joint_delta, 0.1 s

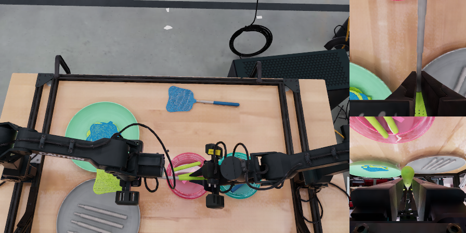R joints 5 80 34 7 4 5, -24 -87 126, 0 80 -60, -100 1 1, 12. L joints -3 109 89 -66 -1 -2, -22 89 125, 0 -7 -100, -100 1 0, 5. Camera -189 -28 1021, 37 0 -93, 2 -100 1

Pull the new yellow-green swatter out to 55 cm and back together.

R497549537522500496488 L502539558492499504495
